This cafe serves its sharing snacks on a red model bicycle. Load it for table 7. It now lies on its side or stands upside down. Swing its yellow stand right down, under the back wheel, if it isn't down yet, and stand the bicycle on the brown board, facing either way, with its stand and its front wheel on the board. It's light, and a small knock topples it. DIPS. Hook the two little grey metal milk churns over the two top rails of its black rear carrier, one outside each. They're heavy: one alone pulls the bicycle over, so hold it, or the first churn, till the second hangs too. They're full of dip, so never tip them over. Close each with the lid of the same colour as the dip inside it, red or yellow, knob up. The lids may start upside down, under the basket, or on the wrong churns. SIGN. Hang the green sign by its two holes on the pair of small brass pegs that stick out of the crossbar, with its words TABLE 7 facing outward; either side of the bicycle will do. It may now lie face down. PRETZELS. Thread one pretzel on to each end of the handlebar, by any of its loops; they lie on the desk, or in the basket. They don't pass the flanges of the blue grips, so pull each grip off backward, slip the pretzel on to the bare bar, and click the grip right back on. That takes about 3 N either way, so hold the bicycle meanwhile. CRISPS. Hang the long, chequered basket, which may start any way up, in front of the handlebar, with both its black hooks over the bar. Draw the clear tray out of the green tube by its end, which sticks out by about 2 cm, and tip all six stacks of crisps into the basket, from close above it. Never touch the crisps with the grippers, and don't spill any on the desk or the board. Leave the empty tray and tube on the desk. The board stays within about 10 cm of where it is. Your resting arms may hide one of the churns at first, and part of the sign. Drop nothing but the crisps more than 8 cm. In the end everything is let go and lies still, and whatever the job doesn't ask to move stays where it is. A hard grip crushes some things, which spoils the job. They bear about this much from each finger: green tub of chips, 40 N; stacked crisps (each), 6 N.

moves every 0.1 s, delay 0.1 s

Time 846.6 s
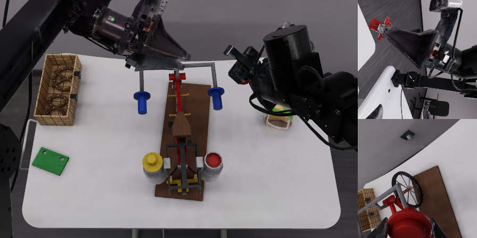C565 R529652342472570566575558470039 L504634338591527469526404491035

R480442494537481492490 L511487508488498497500
R481452494539483491490 L506491503494499498500
R483459495540485491490 L503495500497500499500
R485473496540488492490 L501497499
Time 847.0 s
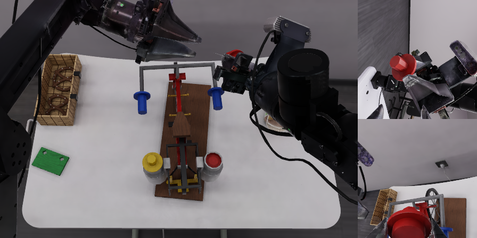C565 R522636339459540582583554515039 L508630341593520469523403505034

R487481496541489492490 L501497499
R489486497537492494490 L501498499
R491485497534493495490 L500498498
R492485497525495497490 L500498498
